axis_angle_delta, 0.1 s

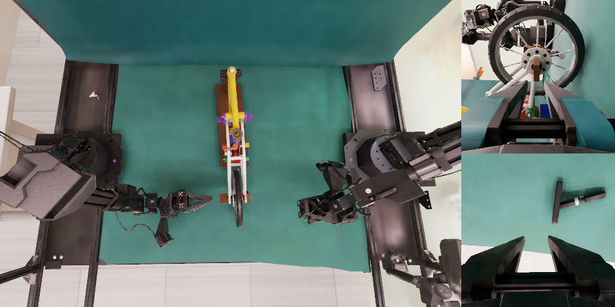R -182 -224 88, -27 19 -94, -10 -98 -17, 29. L -128 77 86, 6 -100 -1, -4 1 -100, 20. Camera -150 25 793, 22 -2 -97, 0 -100 2

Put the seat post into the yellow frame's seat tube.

right position: 0.3 -1.4 -1.0; rotation: -0.91 -0.35 -0.21 4.3
left position: 0.0 0.0 0.0; rotation: 0.75 0.63 -0.22 0.1; gripper: 2.1
